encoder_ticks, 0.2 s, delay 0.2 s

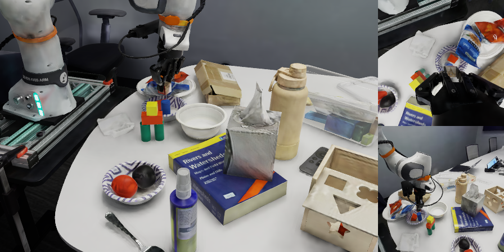R joints 25 -3 -11 -155 12 140 24, 334 109 123, -24 9 -97, 35 94 1, 31. Camera 689 -820 577, -24 82 -52, 96 28 0
2332,2011,1922,287,2184,3640,2318,31

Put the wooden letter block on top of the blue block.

2341,2034,1921,302,2190,3644,2330,0
